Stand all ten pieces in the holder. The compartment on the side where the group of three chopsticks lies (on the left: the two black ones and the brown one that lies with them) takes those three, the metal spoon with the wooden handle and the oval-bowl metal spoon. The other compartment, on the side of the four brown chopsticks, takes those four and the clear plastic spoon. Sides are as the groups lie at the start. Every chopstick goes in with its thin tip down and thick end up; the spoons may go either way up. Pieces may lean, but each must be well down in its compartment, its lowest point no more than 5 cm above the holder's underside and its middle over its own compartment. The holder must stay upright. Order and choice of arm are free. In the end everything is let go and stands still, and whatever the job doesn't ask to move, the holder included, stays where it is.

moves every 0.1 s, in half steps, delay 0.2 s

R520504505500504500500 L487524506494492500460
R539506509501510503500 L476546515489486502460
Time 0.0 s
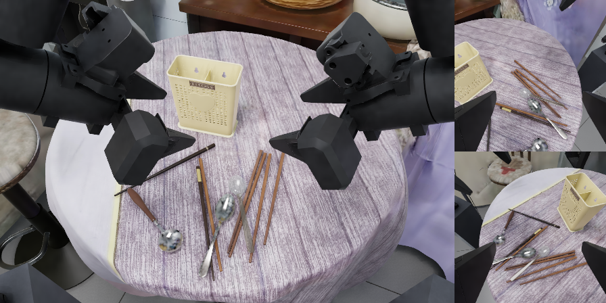C550 R514566324435563542554499584087 L482565324569563536545501411086

R574512517506520508500 L464570519466466505460
R600514524508528513500 L456578523449448508475
R615518527510534514500 L454582522440436509500
R614516527512538515500 L457578521442434509500
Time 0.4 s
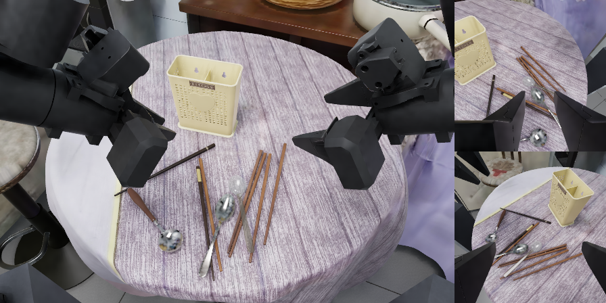C550 R525567327437560550561499579087 L476575327561570536559490420027

R586512519509530510500 L457576521445432511500
R561508515505522504500 L457574521447428511500
R529504508502510501500 L459572522451428513500
R510502501 L459574520455426514500
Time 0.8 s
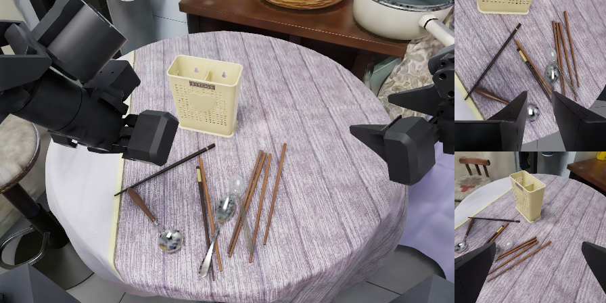C550 R545570332446551567578500563087 L467590332539588529589472465024

R501500498 L459574520459424515500
L459574520461422516500
L459576520464422517500
L459578520468422519500
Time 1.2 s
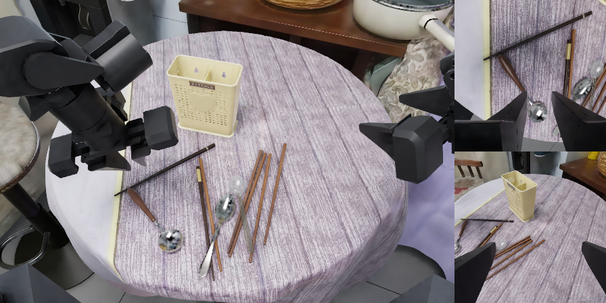C550 R547570332448551569580500561087 L458605336516597516595480523024

L470574513478446514500
L477566511489468509500
L489538507495488502500
L497512503
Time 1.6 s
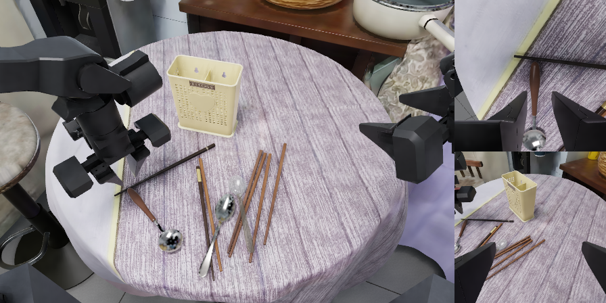C550 R547570332448551569580500561087 L451619339502600502577498564024

hold
hold
hold
hold
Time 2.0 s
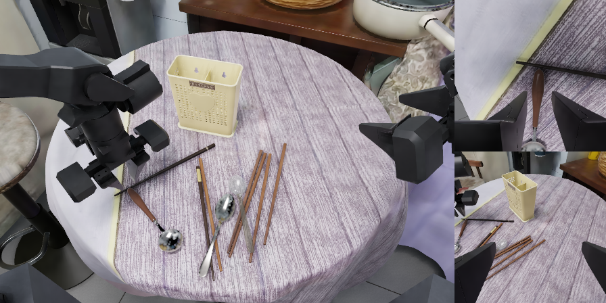C550 R547570332448551568579500561087 L450624340500600500574500567024

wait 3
L502526501499504502500
L502552501499508502500
L502554501500508500500
L502542501
L502526501
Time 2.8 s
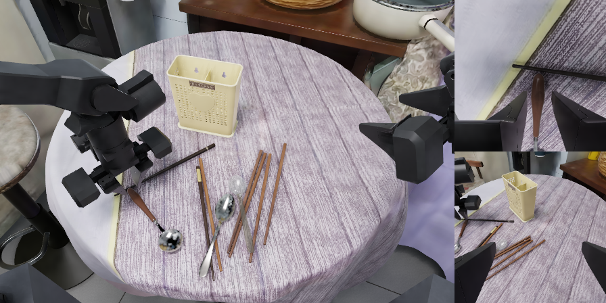C550 R547570332448551569579500561087 L450628340500600500575500566024

L500516500
L500506500500500500476
L501502498500500500476
L500500500499500502488
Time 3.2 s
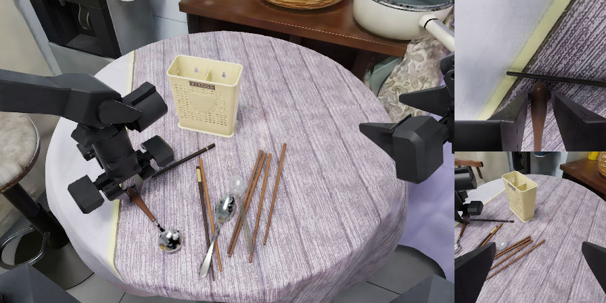C550 R547570332448551569579500561087 L450634340500600500577500564019

L500500500499500502489
L500500500500500500489
hold
L500488500
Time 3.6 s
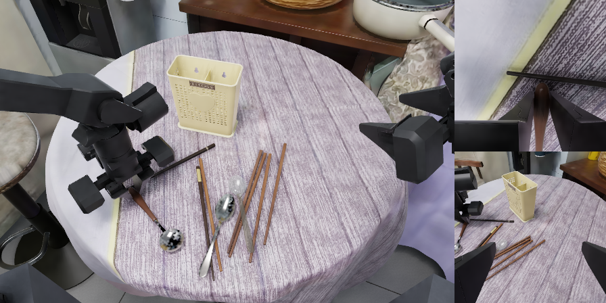C550 R547570332448551569579500561087 L450634340500600500577500564013

L500476500
L499458502
L498448499
L498466499
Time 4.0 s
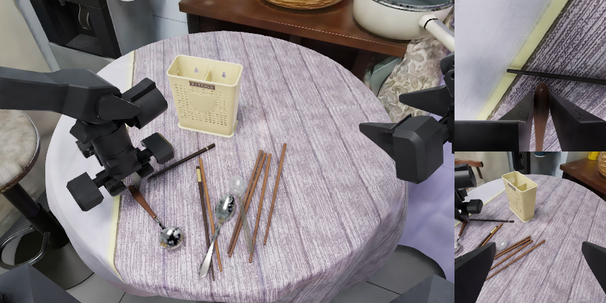C550 R547570332448551569579500561087 L450631340500600500577500564013

L500488500
hold
hold
hold
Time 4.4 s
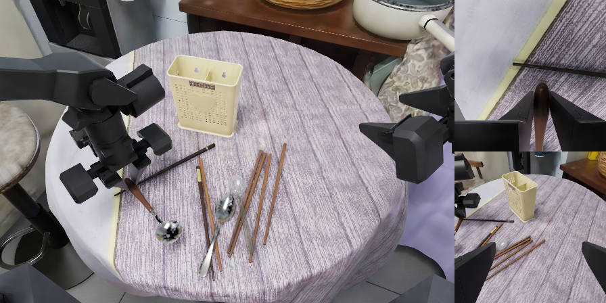C550 R547570332448551569579500561087 L450626340500600500577500564013

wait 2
L503468510503502499490
L509436516506506496490
L517402542527520488490
L524386559545534480490
L528380571560544479490
L528384571565544482490
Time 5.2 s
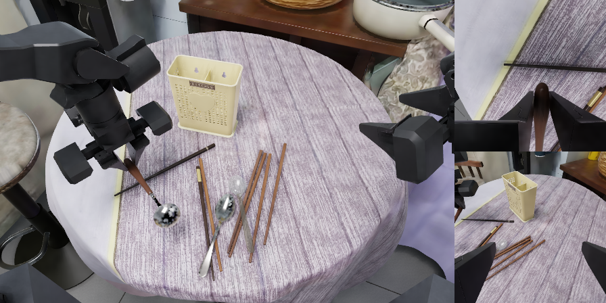C550 R547570332448551569579500561087 L453612346506599511582489556013

L531386576572542489490
L533384577577540493490
L532386579578536500490
L534390579579532504490
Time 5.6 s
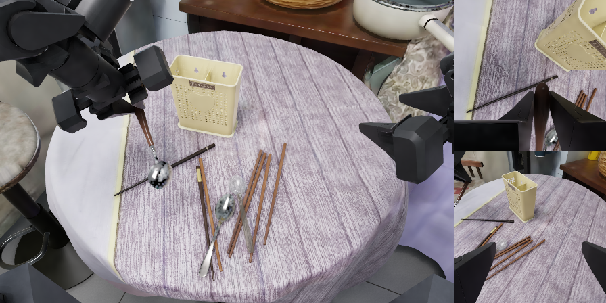C550 R547570332448551569579500561087 L459592359524587543590464522013

L533392583581524509490
L534392584583518512490
L535394588582510514490
L538400592580504515490
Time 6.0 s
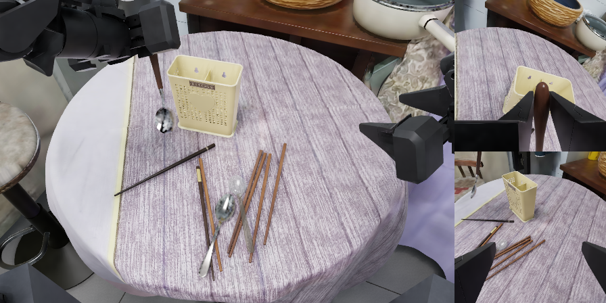C550 R547570332448551569579500561087 L467567377539549578591467475012

L538444585557498511490
L537482576537496509490
L524548540515498505490
L512586508
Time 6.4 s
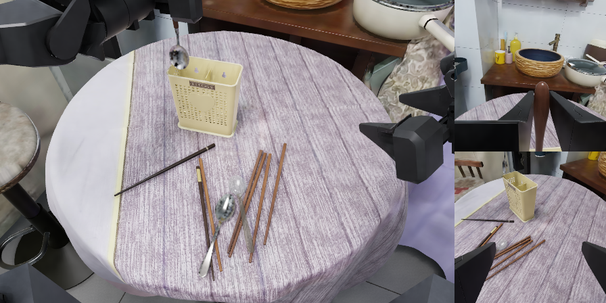C550 R547570332448551569579500561087 L475553395539512591592491462012

L505604493
L507604492
L503594492
L502592494
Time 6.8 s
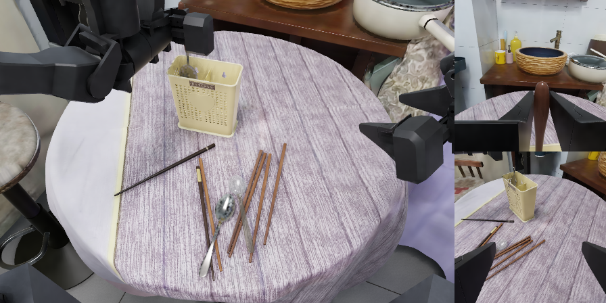C550 R547570332448551569579500561087 L478570397539509592592495462012

L504568495
L501550496
L501524498501500498517
L501510498501500498517
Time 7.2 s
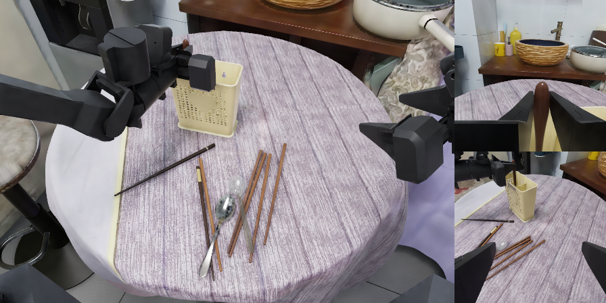C550 R547570332448551569579500561087 L478585396539509592592495462012

L500502500500500500516
hold
hold
hold
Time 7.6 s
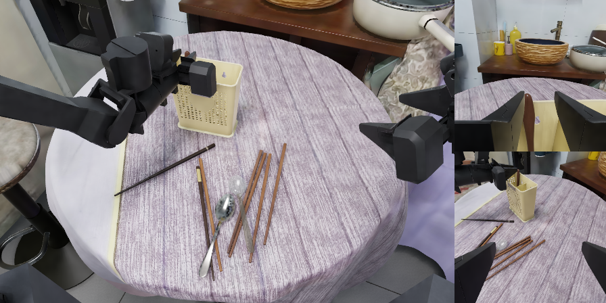C550 R547570332448551569579500561087 L478588395539509592592494462029

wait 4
L496500475500502500500
L492502451500504500500
L494514413499514521494
L503524389496524543494
